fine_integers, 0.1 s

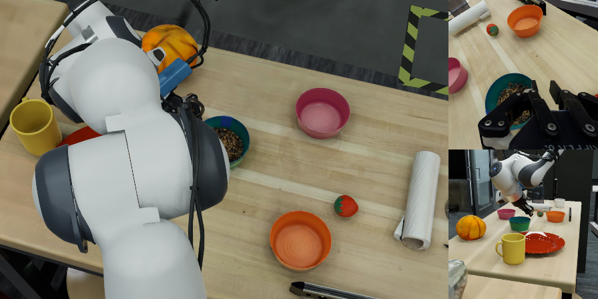R 514 -3 102, -44 -58 -68, -63 74 -23, 28. Camera -85 -57 1110, 51 0 -86, -1 -100 0
51446,-319,10226,7191,-22958,6038,2765

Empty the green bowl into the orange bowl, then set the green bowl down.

51607,-939,8944,7226,-22976,6034,2771
